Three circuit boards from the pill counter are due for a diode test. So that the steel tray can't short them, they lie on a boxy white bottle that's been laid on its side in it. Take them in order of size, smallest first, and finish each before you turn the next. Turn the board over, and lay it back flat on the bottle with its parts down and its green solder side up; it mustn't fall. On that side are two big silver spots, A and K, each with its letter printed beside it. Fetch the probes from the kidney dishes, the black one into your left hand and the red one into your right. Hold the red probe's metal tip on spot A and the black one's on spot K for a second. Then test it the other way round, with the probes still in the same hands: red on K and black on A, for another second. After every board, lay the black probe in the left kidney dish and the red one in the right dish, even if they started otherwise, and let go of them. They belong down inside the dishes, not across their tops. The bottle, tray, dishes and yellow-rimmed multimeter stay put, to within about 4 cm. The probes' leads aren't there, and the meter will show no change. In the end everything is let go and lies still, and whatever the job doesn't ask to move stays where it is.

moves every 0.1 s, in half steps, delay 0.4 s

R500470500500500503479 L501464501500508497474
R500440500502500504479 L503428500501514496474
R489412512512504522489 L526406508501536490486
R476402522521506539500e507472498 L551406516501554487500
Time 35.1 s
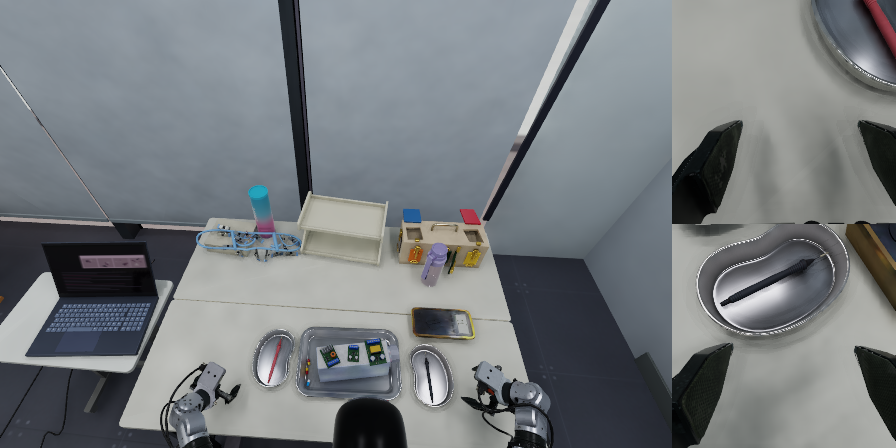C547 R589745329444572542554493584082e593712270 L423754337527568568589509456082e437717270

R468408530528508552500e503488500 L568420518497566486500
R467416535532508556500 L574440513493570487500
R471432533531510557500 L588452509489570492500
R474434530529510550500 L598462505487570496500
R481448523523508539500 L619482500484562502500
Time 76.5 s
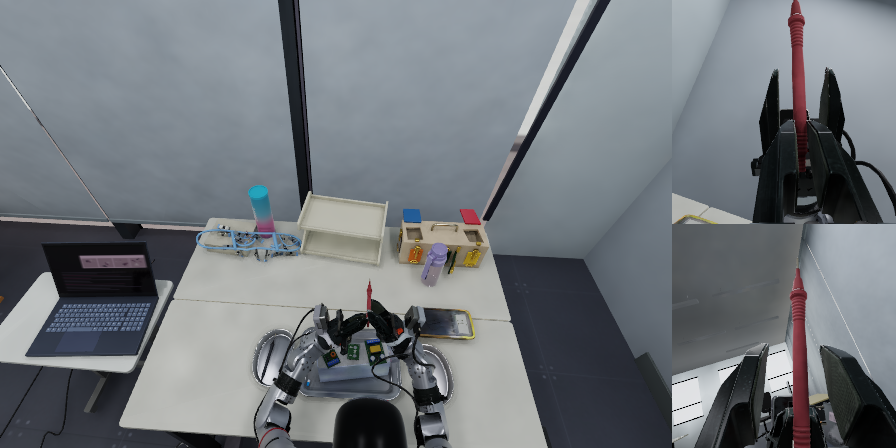C547 R519676350439427530508533594020e558731299 L520684348576436513492470405009e462726304

R500500500500500500492
R500500500
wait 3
L500500500499500501523
L500500500500500503523
L500500497501502501516
L500498494
hold
hold
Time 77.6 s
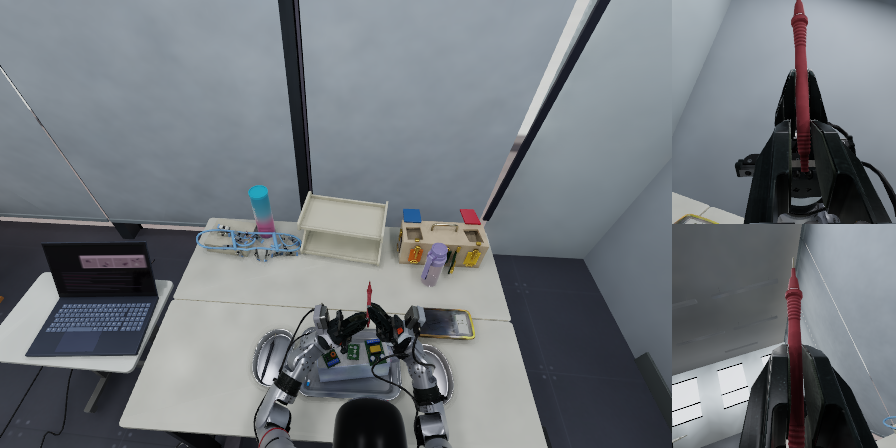C547 R519676350439427531508533594009e558731299 L520685348576437514492469405028e462726304

hold
L465506499
L429512501
L395530505500490517500
L383544507499484535500
R503510497498498482492 L384552505503478552500
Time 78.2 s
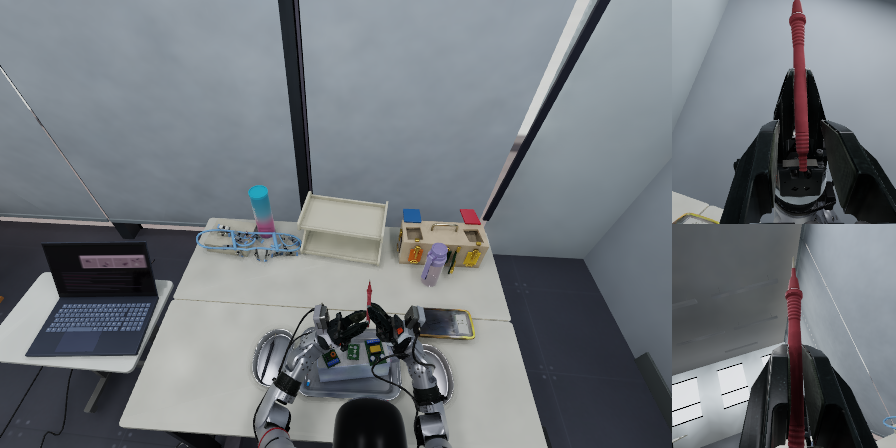C547 R519676350439427531508533594009e558731299 L519685347577437512491470405030e459725303

R507522496498496465492 L391554504504476559500
R513534495496494446492 L393558505504474565500
R517536494494490439492 L393560505503472566500
R518538493494490434492 L391562507503472566500
R521542495492490434492 L390562508504470568500
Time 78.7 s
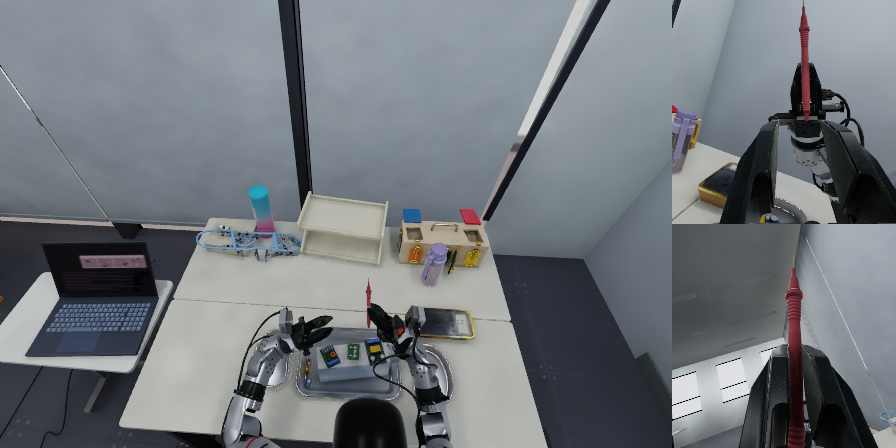C547 R519678350431434531512532594009e562728299 L494695348590462521511472405030e445717294

R521544495492492434492 L391570512500464564500
R523546500491494431492 L396580514496458562500
R524548501491494431492 L410592516488450553500
R527550501491496431492 L423596517487444546500
R530552501491498431492 L440600517482438536500
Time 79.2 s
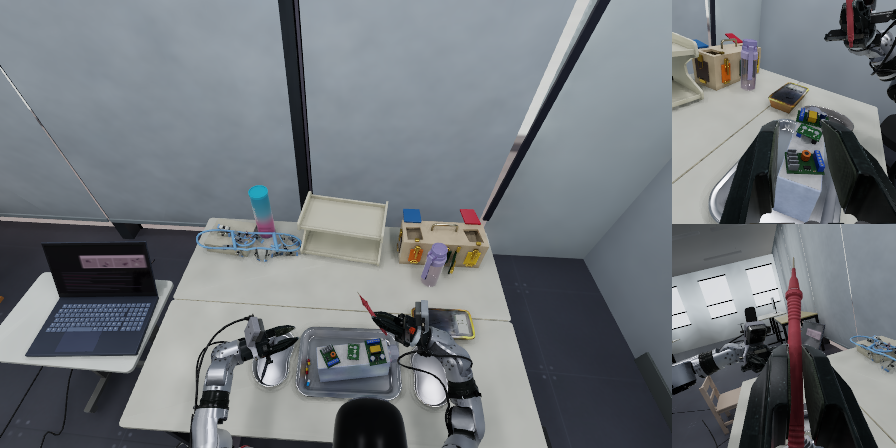C547 R522687348406479526520527594009e577716301 L471710349591511540541486410030e436706285

R531550502493498429492 L447598521482436530500e499518472
R533550504493498429492 L454596519481438526500e501530484
R535552506493500429492 L452594518479440524500
R537552505493500429492 L458580509481450520500
R540550505493500429492 L465570502483462517500
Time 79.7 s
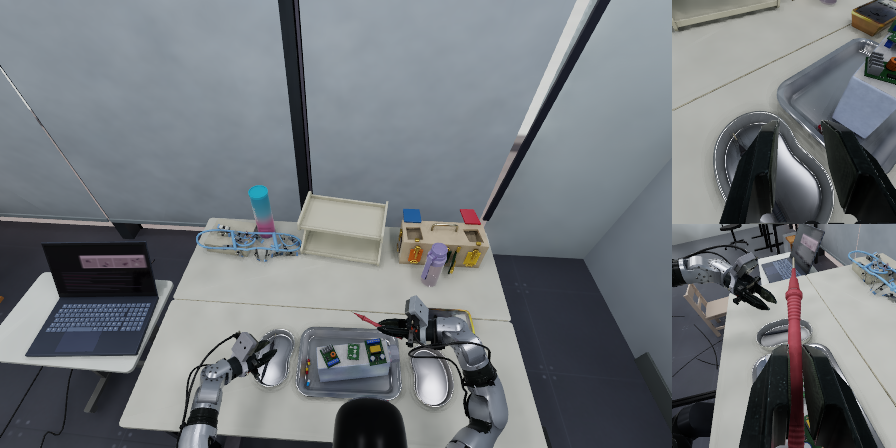C547 R526697346407533518525517595009e581699303 L456734351559545567577493437030e433703277

R540546505494502434492 L474540498490478510500
R535542506496502438492 L483520498494490506500
R528532505498502451492 L484506499499494504500
R524522507498502462492 L487504499499496504500
R516508507500504480492e490476499 L487504499
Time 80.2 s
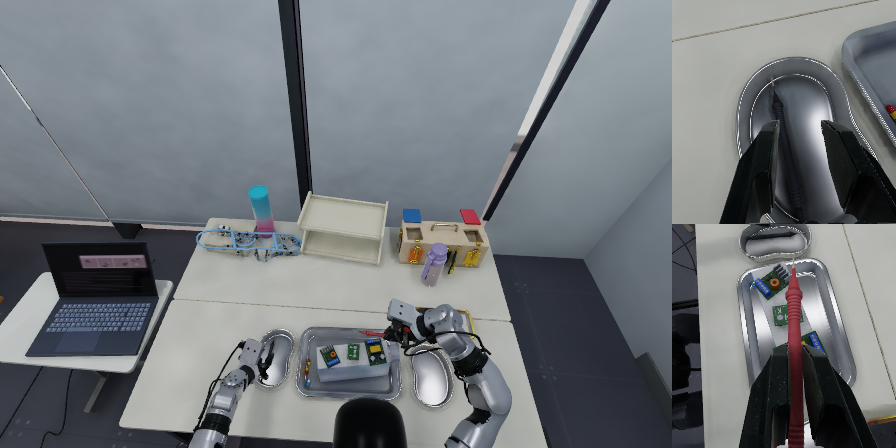C547 R531707344437577511525506597009e578686306 L451750353530559575594498465030e434709276

R510498510503504494492e496482496 L489504497
R504494507 L490502499
R503492508502504504492 L492500500
R503488508504506504492 L493498502
R502486510504506504492 L494498500
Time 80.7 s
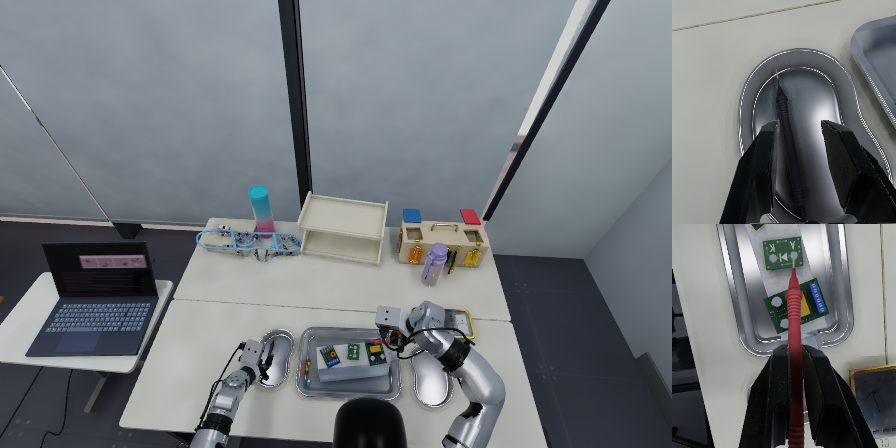C547 R535713344461592508523502597009e574680307 L450751353528560575594498466030e434710276

R499488507504504504492
R500492506
R500496503
hold
hold
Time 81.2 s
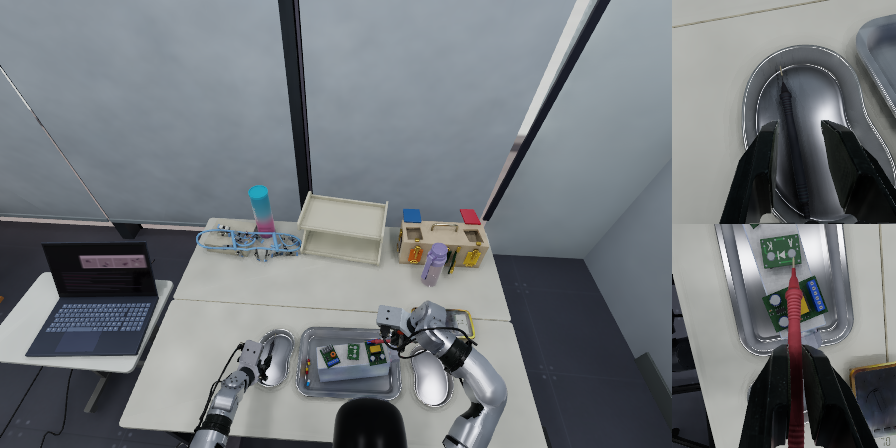C547 R535713345460591509525501597009e574680307 L449751353527560575594499467030e434709276

hold
L500520506494484500500
L499538510490470502500
L503552506489474500500
L506556497492486500500
L503546497496494502500
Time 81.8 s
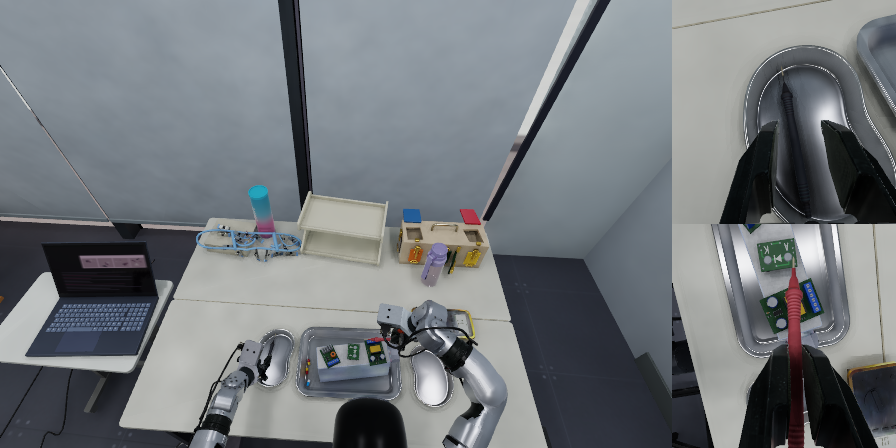C547 R535712345460591510526501597009e574679307 L448751354524560576595500470030e435711276

L501534499
L503518500
L503510500
L506506500
L507504501
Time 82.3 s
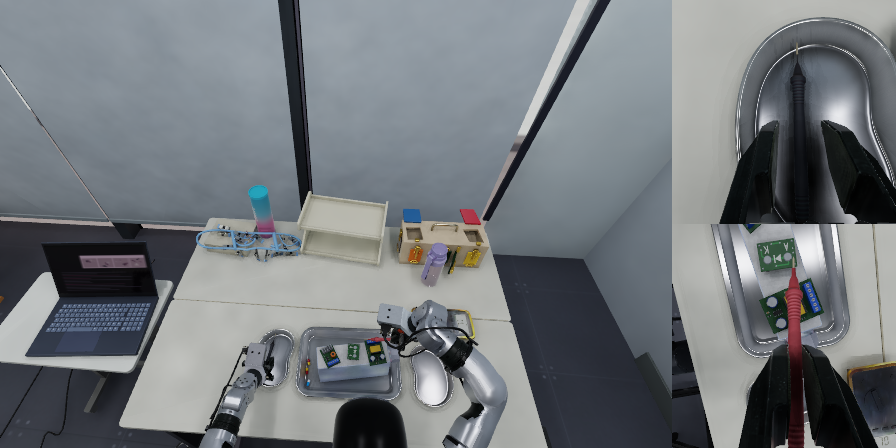C547 R535712345460591510526501597009e574679307 L448760355514564576598499482030e437716278

L508504500
L508504500
L507502498
L506500500
hold
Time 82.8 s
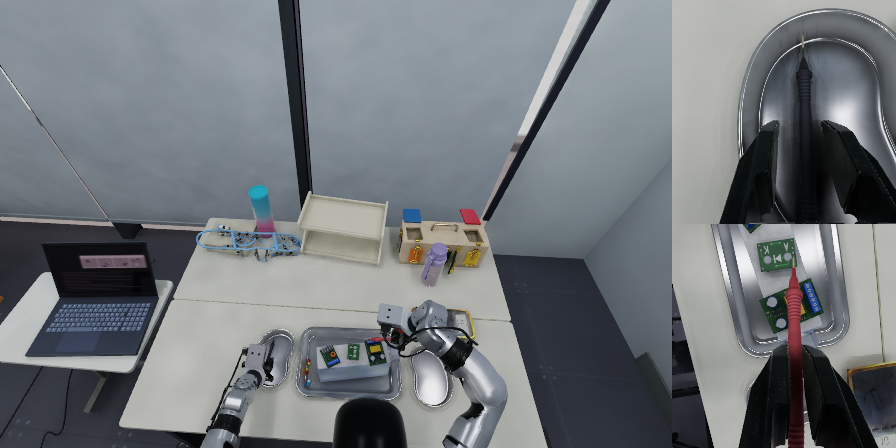C547 R535712345460591510526501597009e574679307 L448761355514564576598500483030e437717278

hold
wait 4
L500500500499500499470
L500500500499500499470
L499500499500500500485
L497502500500500500493
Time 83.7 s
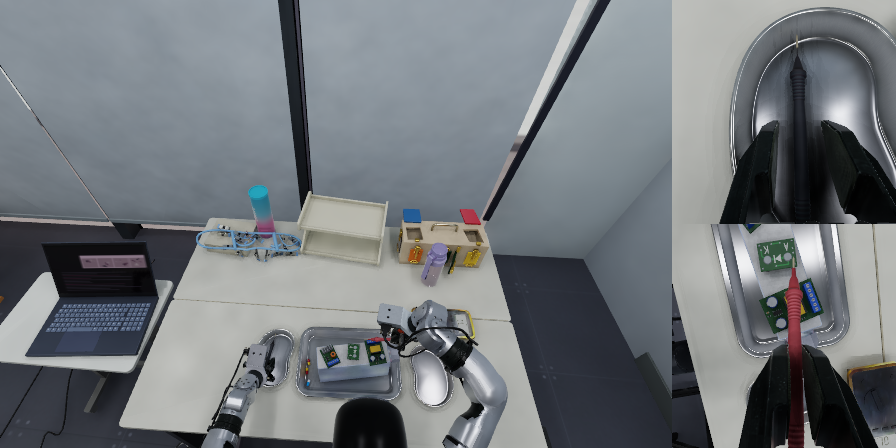C547 R535712345460591510526501597009e574679307 L449762355514564576598499482030e437717278

L497502500500500500493
L497502500500500500493
hold
hold
L501466499503508500493
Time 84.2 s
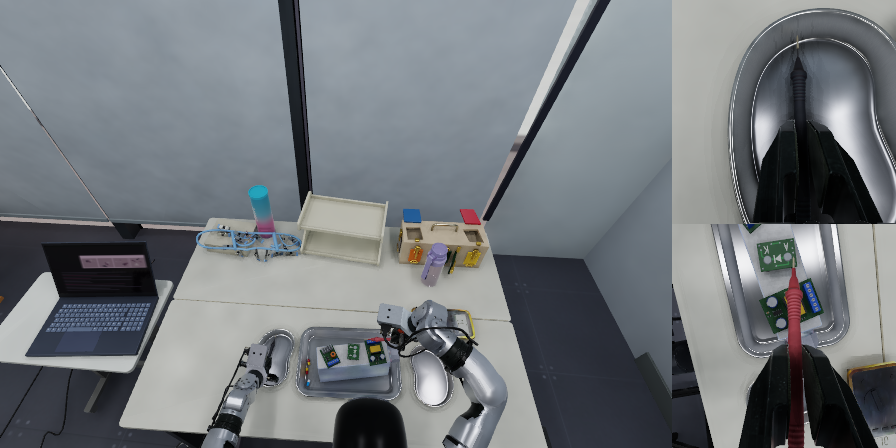C547 R535712345459591510526501597009e574679307 L449761355515564576598499482009e437717278

L503432497504516498493
L521396498504540498493
L540378499503558497493
L548378493499568499493
Re500486494 L551384490496570499493
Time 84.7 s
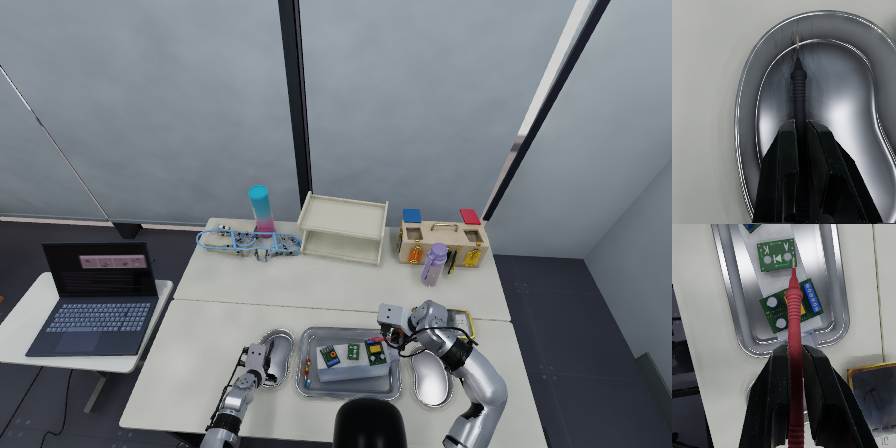C547 R535712345459591510526501597009e574679307 L448758354517564575597500478009e436713279

Re498484493 L553402485493568504493
R500504497 L555422475488566513493
R501508499 L573448465481562523493
L586466463478556532493
R487522502 L604496455473550540493
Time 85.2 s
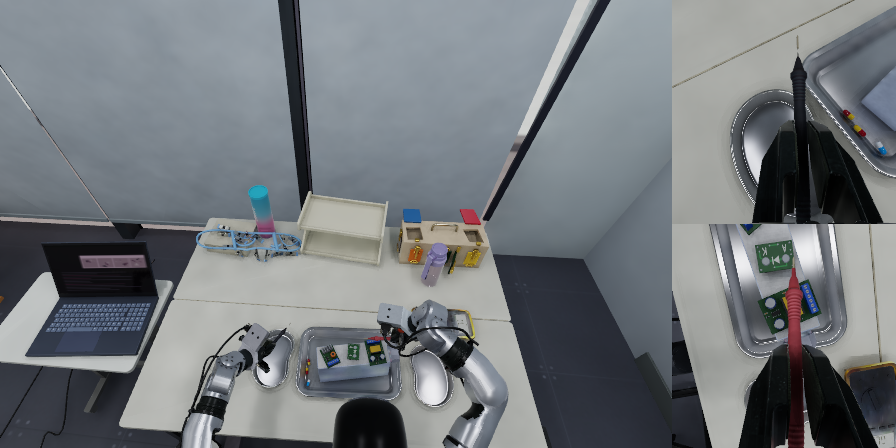C547 R535711345459591511525500597009e574679306 L460729354553562558574500433009e435698284

R476540502 L612510455473546546493
R475540501 L598518458476536546493
R480526500 L580518466480528541493
R489516500 L549520478486516529493
R490514499 L531518488492510520493
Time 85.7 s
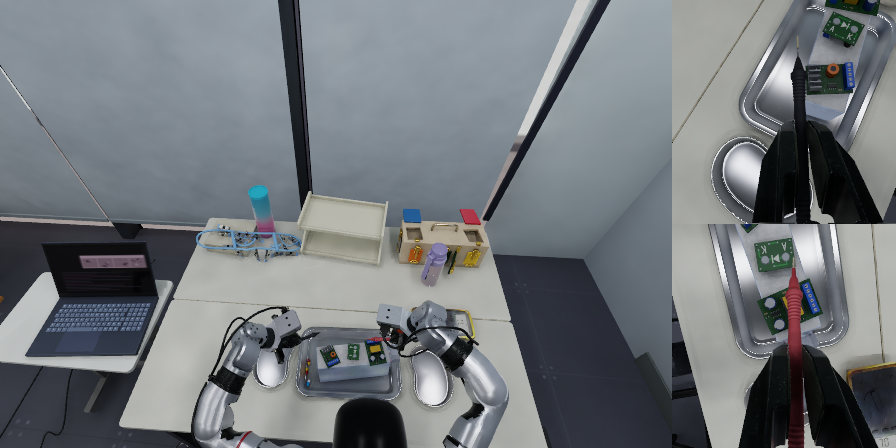C547 R534716345460591510526501597009e574679307 L484718347557579522533502406009e441693298

R493512499 L513516498496502510493
R493514499 L509512503
R493508499 L504512504
R494502497 L506512506e500498500
R496498499 L506504506e499494499
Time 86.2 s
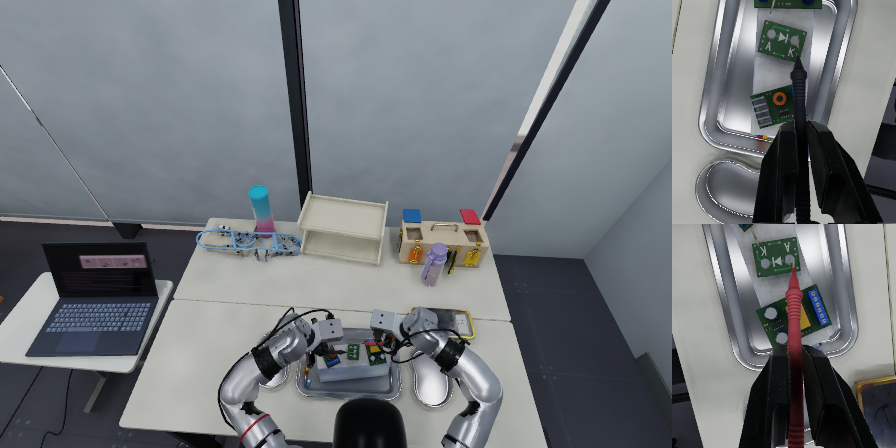C547 R532721346460591510526501597009e573682308 L496722341542591505517497402009e450689309

R496498499 L504500501
L502496504
L502494504
L502494504
L503494506
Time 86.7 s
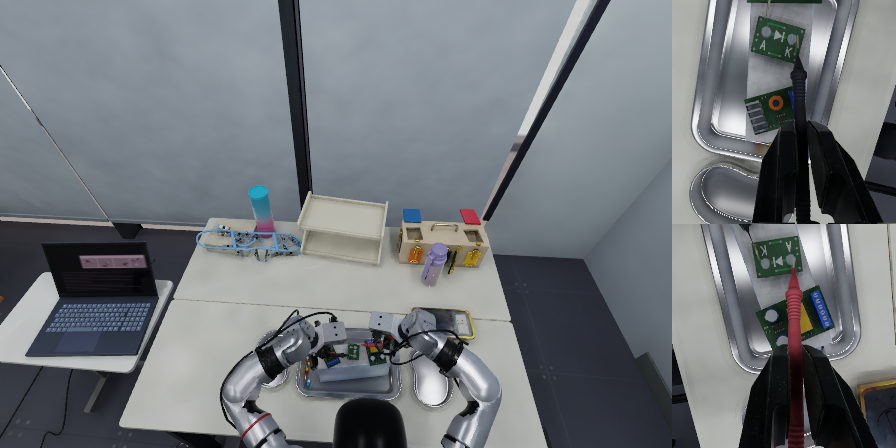C547 R531722346460591510526501597009e573683309 L497725341541591504518497402009e451690310

L502494504
L500496503
hold
hold
hold
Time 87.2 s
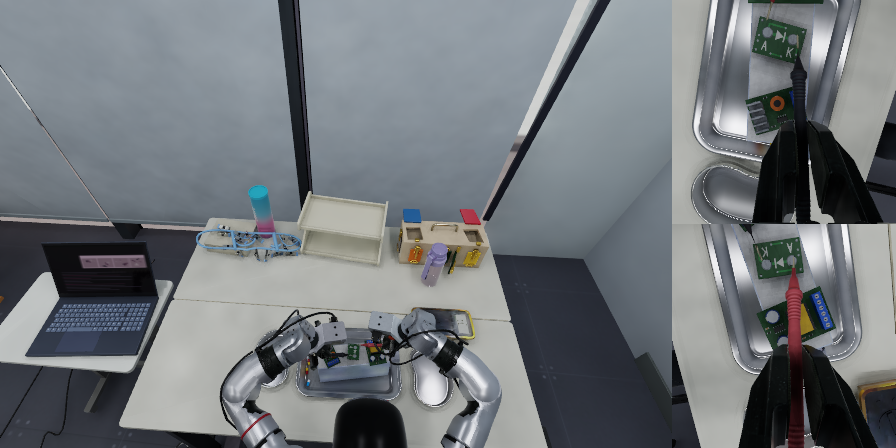C547 R531722345459591510526501597009e573683309 L497724341541591505518498402009e451690310

R497508497 L500504500
R496514496 L499508501
R496518496 L499510501
R497518497 L500508500
R501514499 L500506500
R501512499 L501508499
R501510499 L501510499
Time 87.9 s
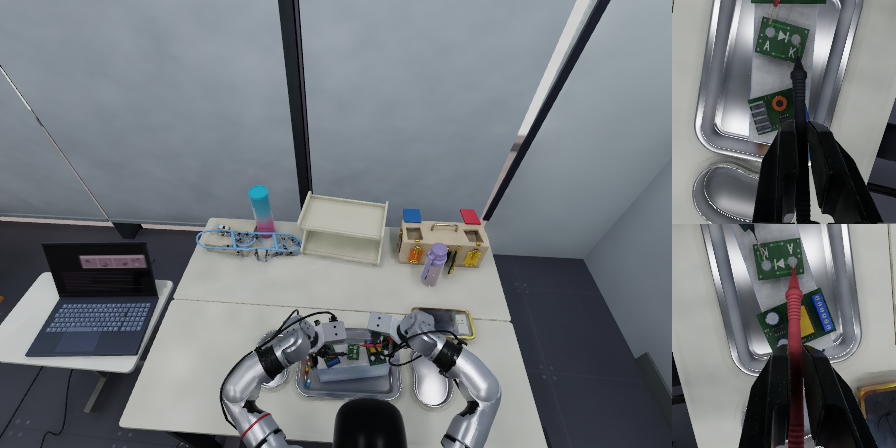C547 R530724345460591510525500597009e573684309 L497725342541591506518498402009e451690310

R500510500 L501508499
R500508500 L503508497
R500508500 L503508497
R500508497 L503506497
R500508497 L503504497
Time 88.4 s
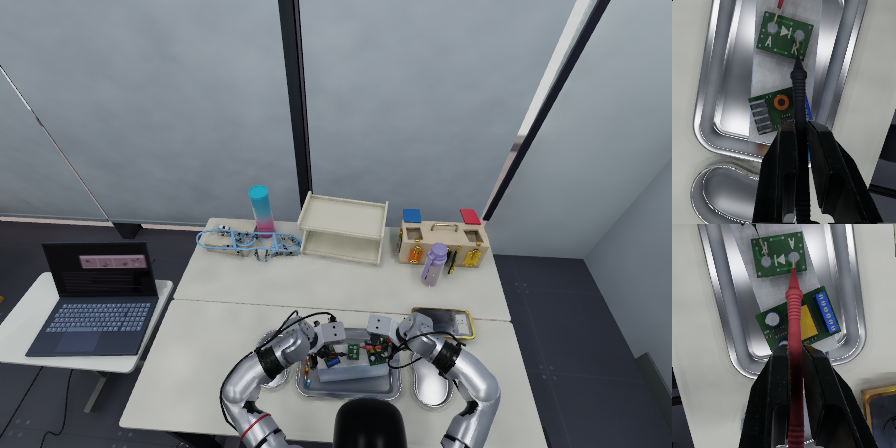C547 R530726345460591510526500597009e573685309 L496727342541591506519498402009e451691310

R503506497 L503504497
R503506497 L503504497
R503508497 L501504499
R503508497 L500504497
R503508497 L500504497
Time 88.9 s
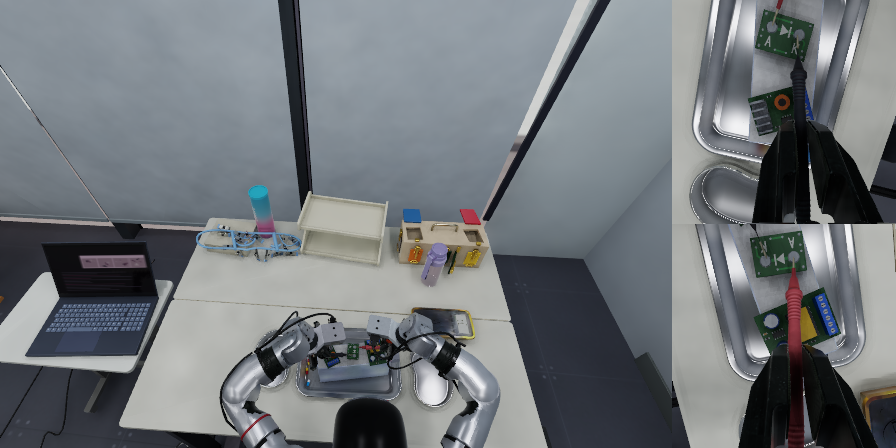C547 R530726345459591511526500597009e573686309 L496727342541591506519499402009e451691310

R506508497 L499504499
R506508497 L499504499
R503506497 L499504499
R503504500 L497504500
L499504499
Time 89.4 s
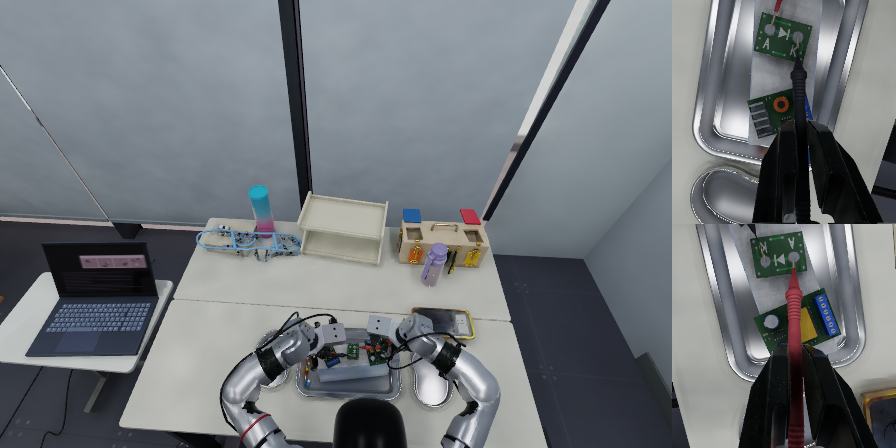C547 R530727345459590511526500597009e573686309 L497727342541591507518499402009e450692310

hold
hold
hold
hold
hold
R499490499 L499490499
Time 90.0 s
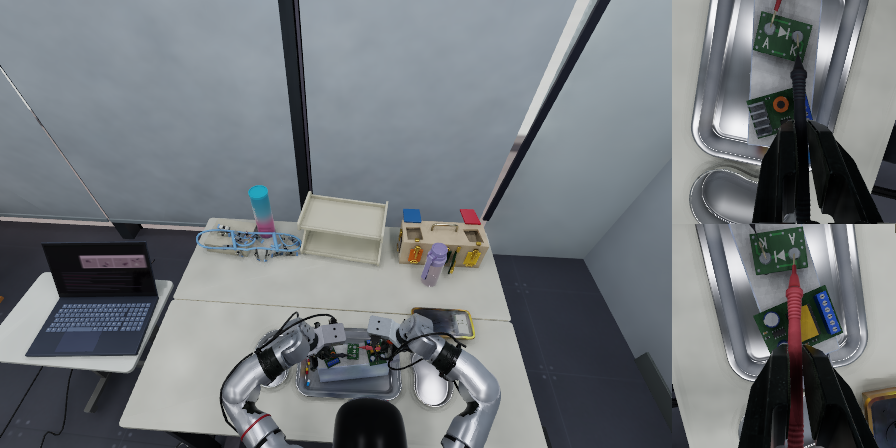C547 R530727345459591511526500597009e574686309 L497728342541591506518499402009e450691310

R499480499 L499480499
R507474490 L490476507
R515472484 L483472517
R509476476 L488480530
R497480472506496503492 L495486537
R484486482506496503492 L509490534
R479490493 L518488528
R482494502 L514490517
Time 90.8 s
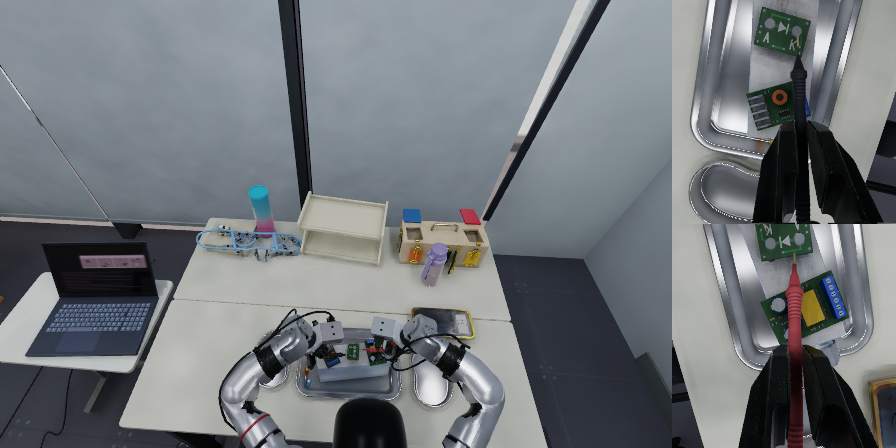C547 R533725342461591508527503596009e575685308 L494725343541591504518496402009e451690310

R489496503 L506494511
R494498506 L500496508506500500493
R494498506 L502498507
R494496506 L502498507506502497493
R494496506 L503498506506502497493e497490497
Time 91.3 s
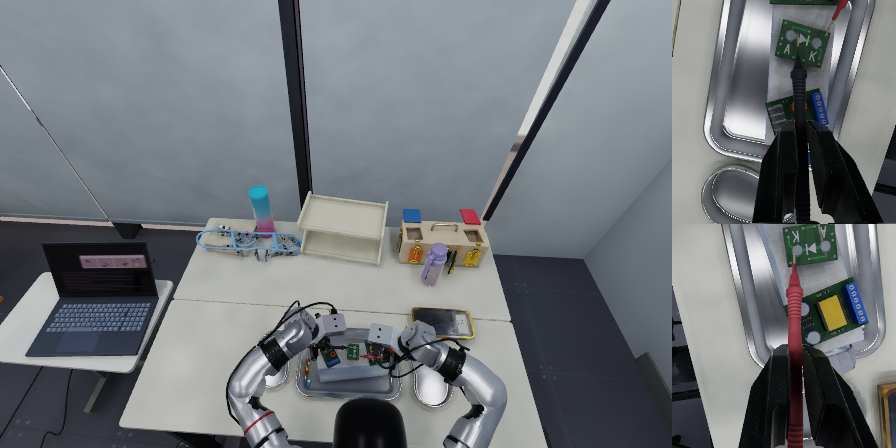C547 R531725338460591508525502597009e576685307 L497726346541591504518496402009e454689312

R494494506 L504492507506502497493e500488497
R494492506 L504490504
R493490504 L504492504
R494490506 L504488507
R494490506 L506488506
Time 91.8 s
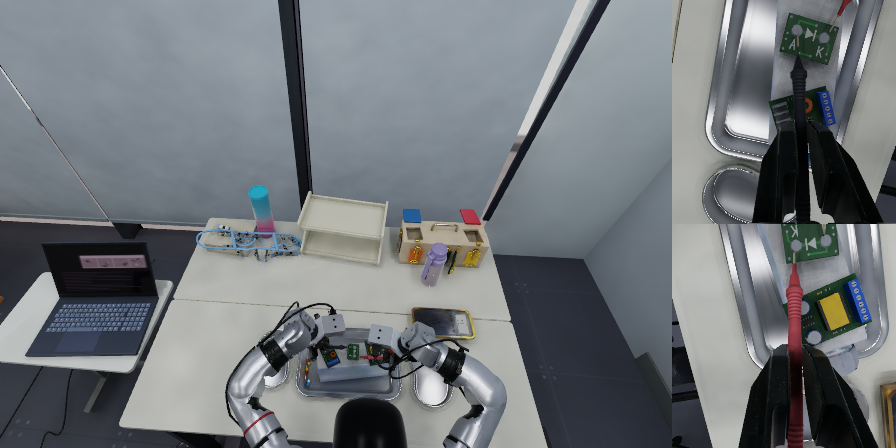C547 R531727339461592508526503596009e576686307 L496727347541591504518497402009e453690312

R494490506 L504490504
R496492504 L503494503
R497494503 L503494503
R497494503 L501496501
R499496501
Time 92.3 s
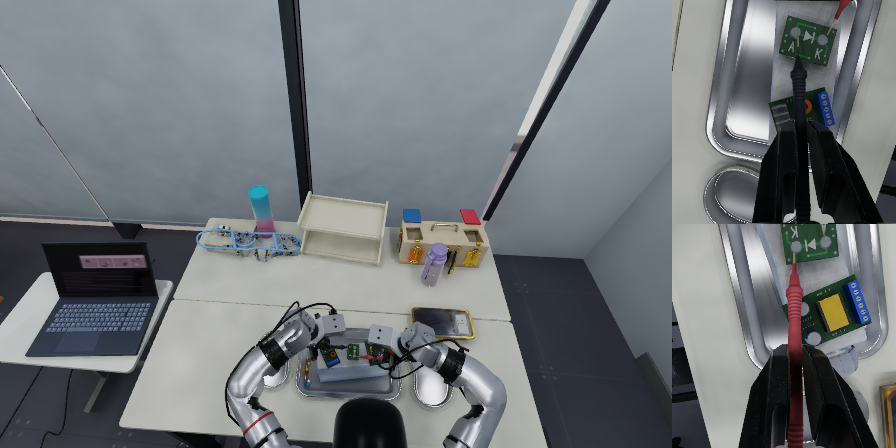C547 R531727339460591509526502597009e576686307 L496727347540591505518498402009e453689311

hold
hold
hold
R500504500 L500506497
R499510499 L500510497
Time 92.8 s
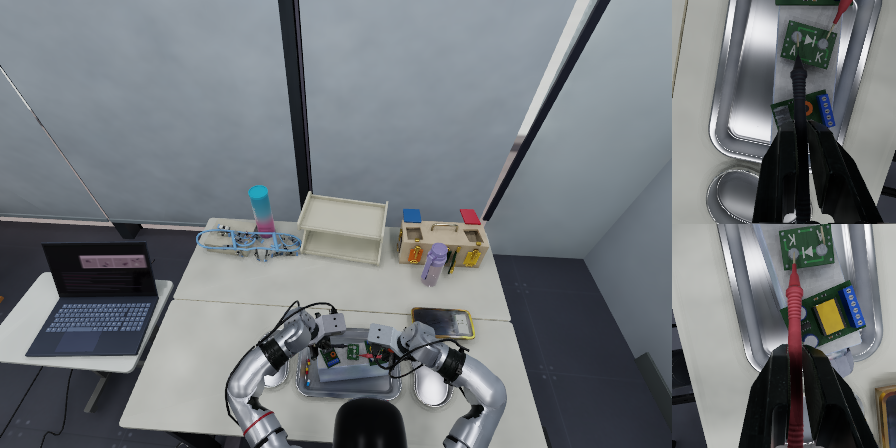C547 R530726339459591510525501597009e576686307 L497726348541591506518498402009e453689312

R499512499 L500512497
R500512497 L499510499
R500510497 L499510499
R500510497 L499510499
R501508499 L500508497
R501506499 L500506497
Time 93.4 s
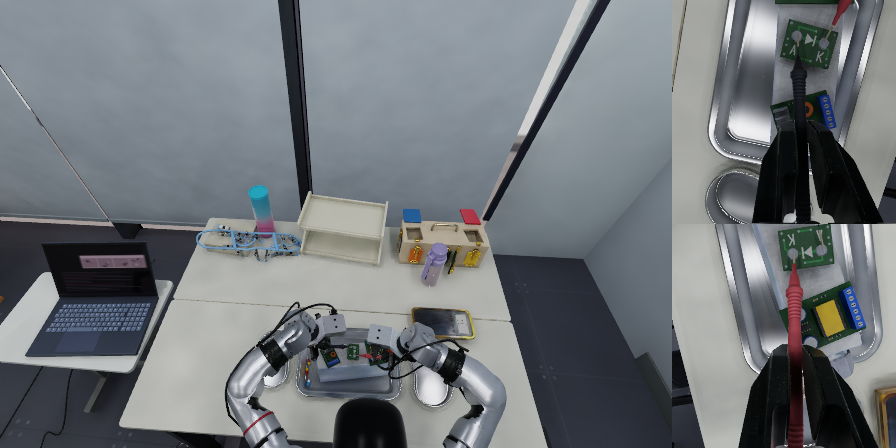C547 R530727339459591511525500597009e576687307 L497727348541591506518499402009e453689311

R501506499 L499506499
R501508499 L497506497
R501508499 L497506497
R503506497 L497506497
R503506497 L497506497
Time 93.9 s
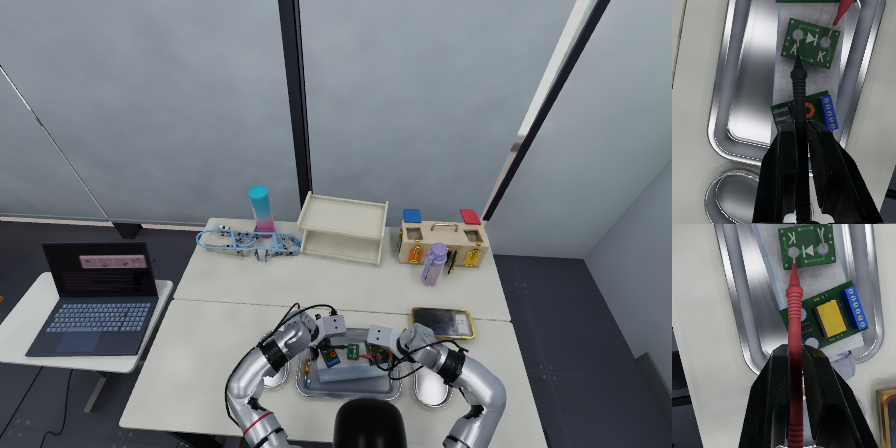C547 R530727339459591511525500597009e576687307 L497728348541591507518499402009e453690311

R503506497 L497506497
R504506498 L497506497
R504506498 L499506499
R503504497 L499504499
hold
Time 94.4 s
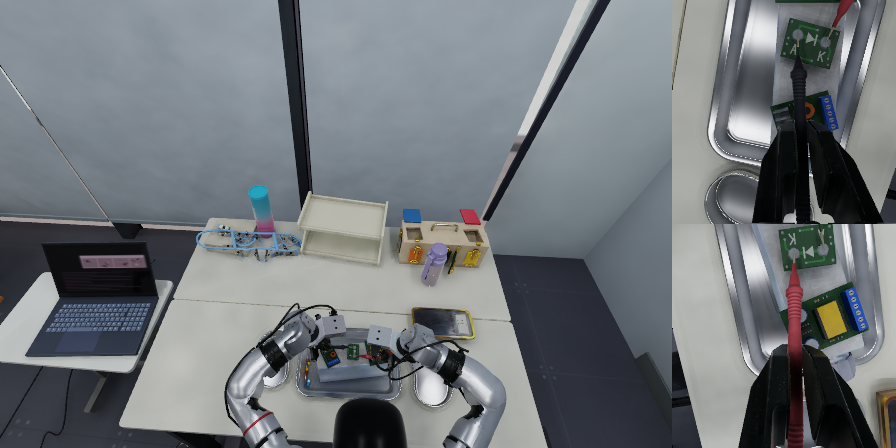C547 R530728339459590511525500597009e576687307 L497728348542591507517499402009e453690311

hold
hold
hold
R517480502503508506492 L482480502503494494493
R531458505506514511492 L466460504505488489493
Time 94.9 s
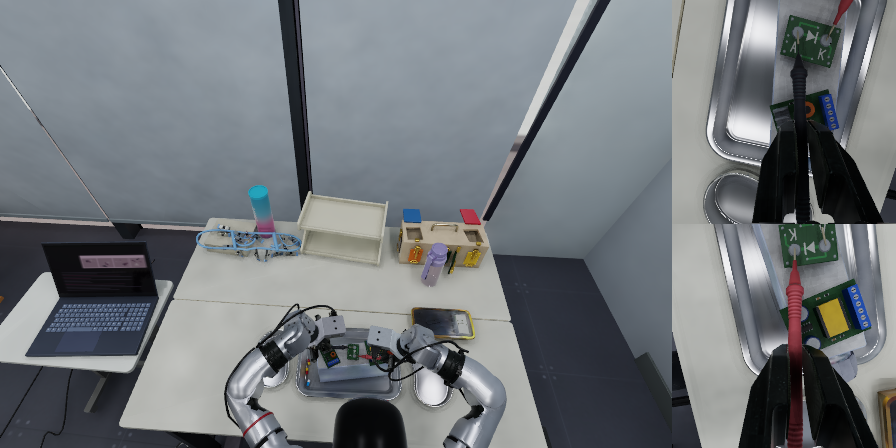C547 R530728339459591511525500597009e578688306 L497729348541591507518499402009e452690310

R564460511515530528492 L429460510514472471493
R584470514524538542492 L406466518522462457493
R592480516529546545492 L393476522527454454493
R578474520536546543492 L407470527533456454493
R563484518536552535492 L420482531535448461493
R556494517535558528492 L429490534535442470493
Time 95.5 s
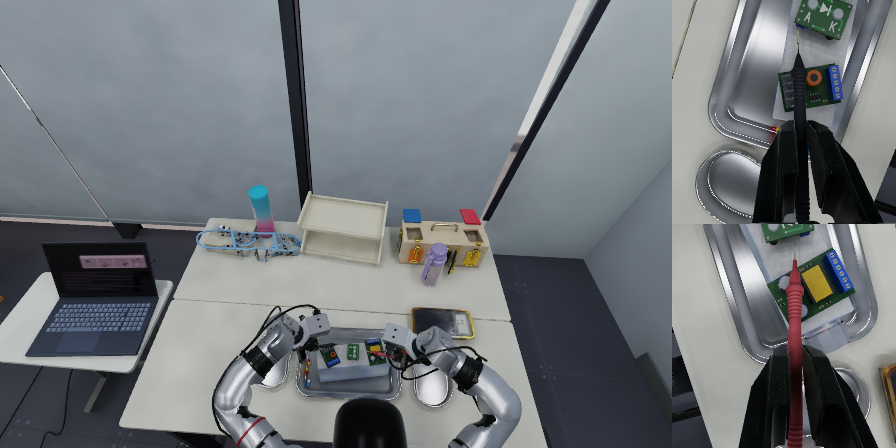C547 R544727339453586521545502589009e584687297 L482728347549586516537496407009e445690302

R534510513530562521492 L448504534531436480493
R529524511524566515492 L460516533525434485493
R524540504517568511492 L471528530520434491493
R530550498513570507492 L465536528514432494493
R527554498506562503492 L472544520504442498493
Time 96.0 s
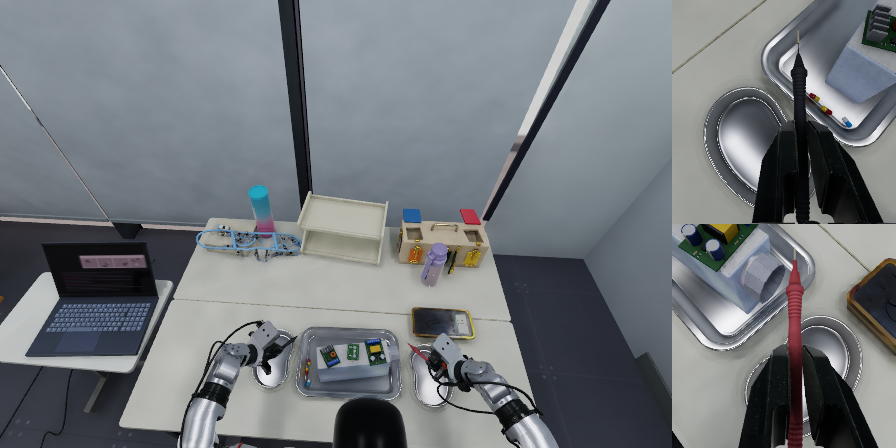C547 R563732339456570557579500561009e594686276 L460734350550570551573498432009e435691285

R520556500499554501492 L478550515496452502492e496552507
R516558501490540499492 L485552510490466504492e499558510
R511560500486528497492 L487544510490476507492
R510556501490516496492e500558508 L486532514497486509493
R510548504497508497492e499552501 L487536510500492506492
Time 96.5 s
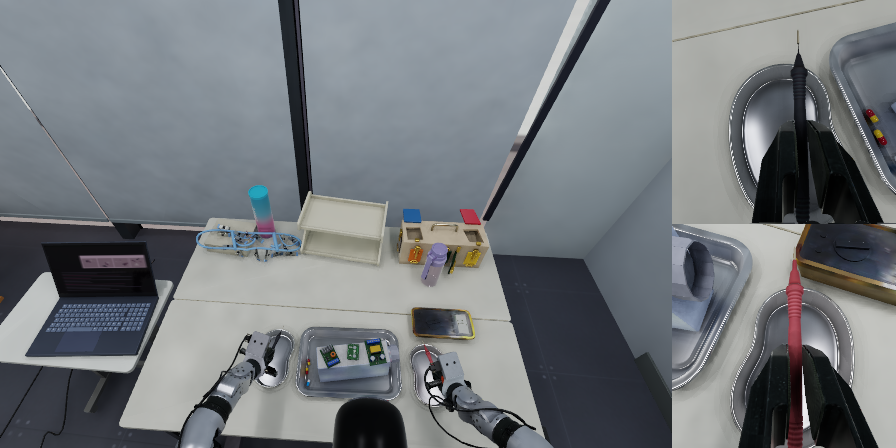C547 R567744339486565575598501518009e594689274 L454746353523567570596497471009e434694282

R511530508504504496492 L487532507504496504492
R510518515508502494492 L490524510506498503492
R504518510506500497492 L492516509506500503492
R504518507 L495514509
R504510504 L496502510
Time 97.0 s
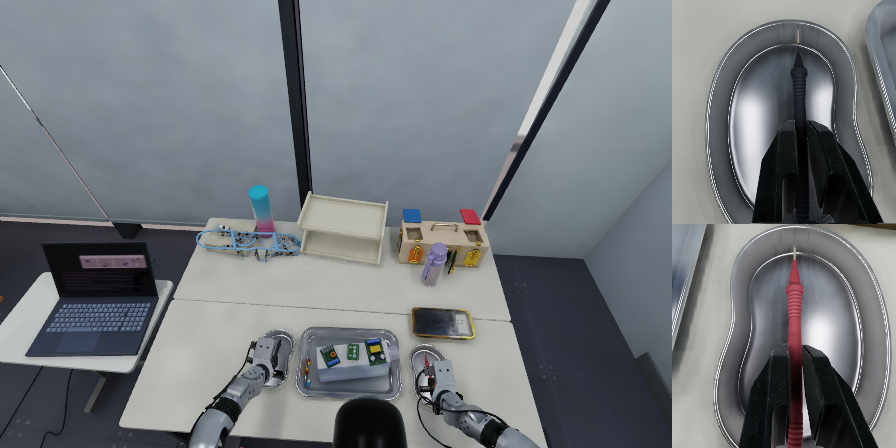C547 R568758337495572570600502505009e594701276 L454758353514573567598497482009e435704284

R502502504 L494500506
R502496504 L494498503
R500496503 L497498503
R500496503 L497498503
R500496503 L497498503
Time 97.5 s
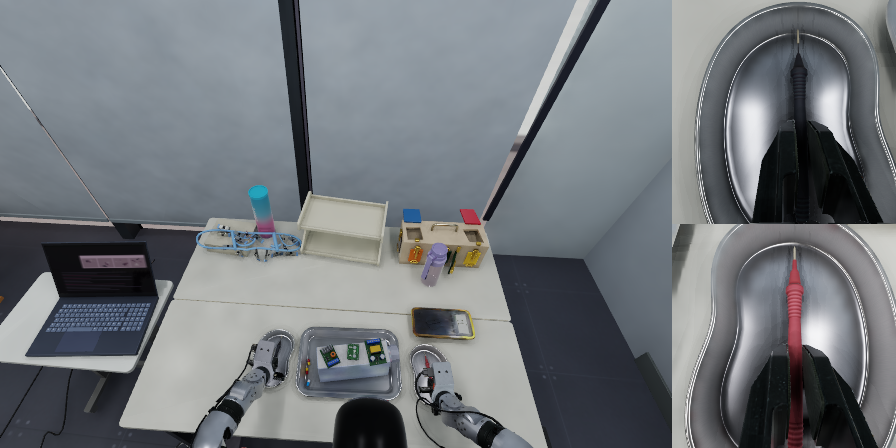C547 R569762338496571571600500505009e594704277 L454761354514571569598499481009e436707284

R500496503 L497498503
L497498503
hold
hold
hold
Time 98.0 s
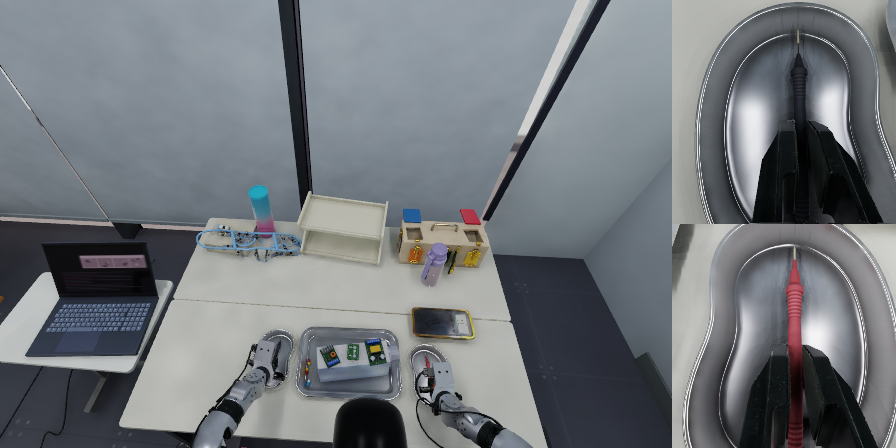C547 R569762338496570571600500505009e594704277 L454761354514571569598499481009e436707284

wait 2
R501496501500500500528 L500494500500500500540
R501492501500500500528 L500490500500500500540
R500462500503496500519 L501456501504504498540
R499436499504492501500 L504424504508512497531
R506408500516472510500 L521390501510534493517
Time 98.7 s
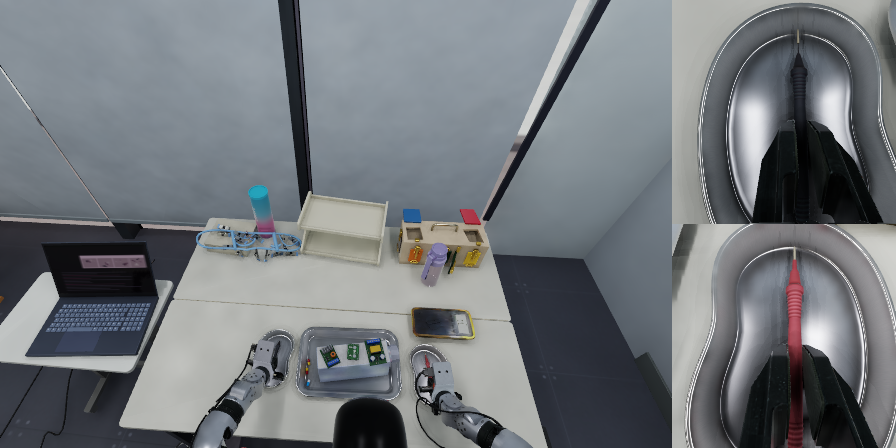C547 R569761339496570572600500505016e594702276 L453762354514572568598499481018e435706284

R508398500526456519500 L540374496510556490506
R517396505536446523500 L554372493510568493500
R517396511542442526500 L562378490508574494500
R527400509544442523500 L580408474500574503500
R537404502543444522500 L591434463493572513500
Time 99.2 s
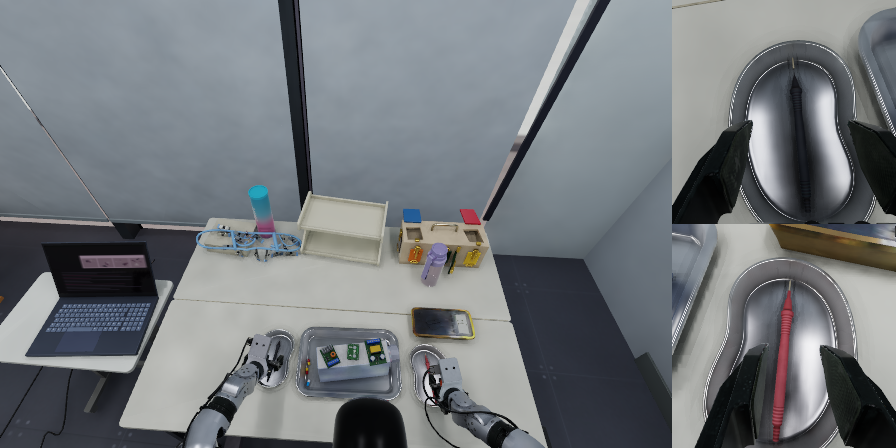C547 R572747337484564575598501519035e594692274 L454745353526569568594499465068e434698283

R541412501540450519500 L604476453485560522500
R542416502536456518500 L606506447481550526500
R537430505529466514500 L581524450479534524500
R533444504523476511500 L559522459483524520500
R524470501511490505500 L528516477489512512500
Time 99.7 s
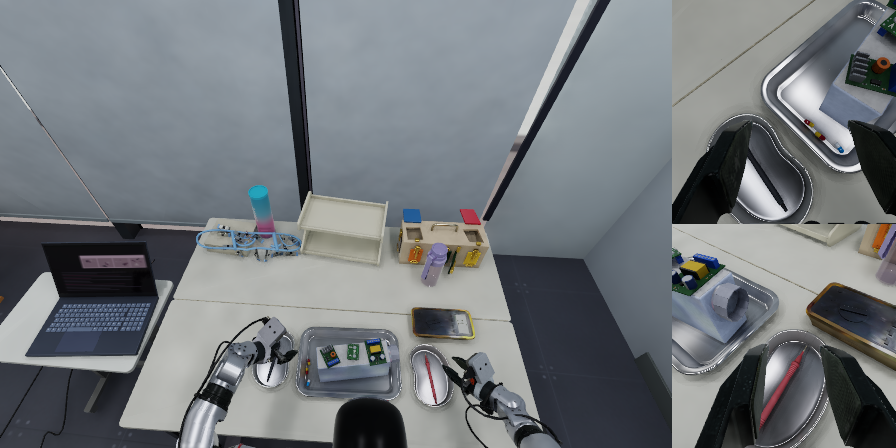C547 R575726338438533571577507563035e593684272 L475724349558568544560501420068e436691287

R517484502 L510508490494506506500
R510490504
R509492505
R509492505 L504498501
R509492505 L504496501
